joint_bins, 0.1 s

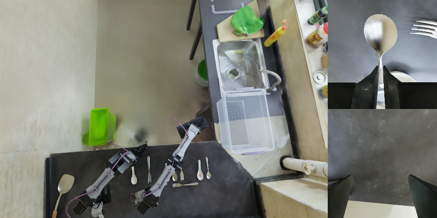R joints -67 88 76 -69 -14 -54, 125 -480 133, 28 -3 -96, -19 -98 -2, 86. L joints -59 158 162 -92 -2 36, 274 -171 44, 5 -2 -100, -100 8 -5, 6. Camera -5 -1 1348, -16 7 -99, 41 91 0

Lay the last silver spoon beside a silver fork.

128 128 128 128 128 128 254 126 125 124 130 128 112 0
